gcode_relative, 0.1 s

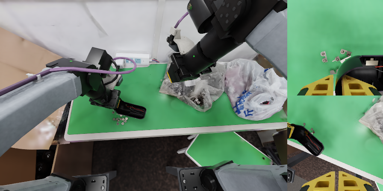R 292 -103 238, 14 31 -94, 31 -92 -26, 0. L 284 107 93, 13 -19 -97, -32 -94 14, 6. Camera 69 13 561, 46 -5 -89, -6 -100 3

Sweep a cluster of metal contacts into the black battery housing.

T1 G91 G1 X1.8 Y23.6 Z-11.7 A2.0 B2.7 C2.9 S0.0
T2 G91 G1 X-26.2 Y6.6 Z-1.2 A-1.6 B0.5 C2.7 S0.0
